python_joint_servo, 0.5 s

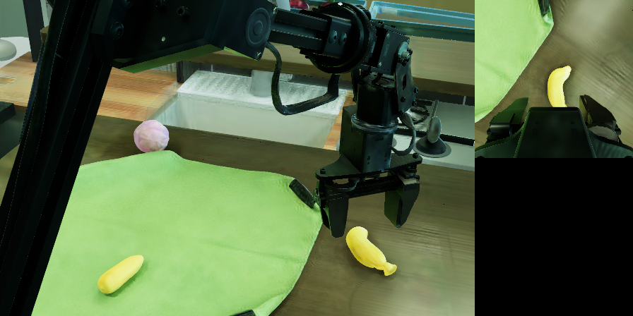R joints -19 30 -8 -1 68 -56, 378 -132 48, 0 0 -100, 61 -79 0, 55. Camera -151 -199 404, 82 29 -49, 34 -94 0
arm.servo_j([-0.326, 0.531, -0.147, -0.014, 1.181, -0.986])
arm.gripper.move(0.055)

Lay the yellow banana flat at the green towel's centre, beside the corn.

arm.servo_j([-0.330, 0.565, -0.126, -0.017, 1.127, -0.989])
arm.gripper.move(0.056)
